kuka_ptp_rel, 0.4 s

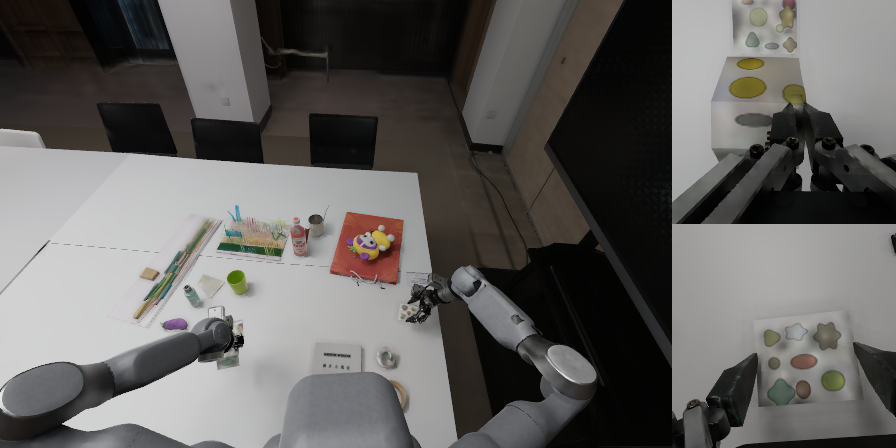R joints 22 29 -67 75 39 -17 -61, 551 -279 45, 12 48 -87, 97 -26 -1, 77. L joints 87 38 -35 -123 -152 16 -36, 412 342 101, 33 6 -94, 19 -98 0, 8. Camera -48 10 1161, 69 -1 -72, -2 -100 0

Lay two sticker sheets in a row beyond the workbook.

R: PTP_REL {A1 0.35, A2 1.12, A3 0.28, A4 2.17, A5 0.34, A6 -2.19, A7 0.93}
R: GRIP(36.0)
L: PTP_REL {A1 9.23, A2 5.93, A3 -11.15, A4 3.84, A5 -4.22, A6 -0.54, A7 -1.09}
L: GRIP(0.0)
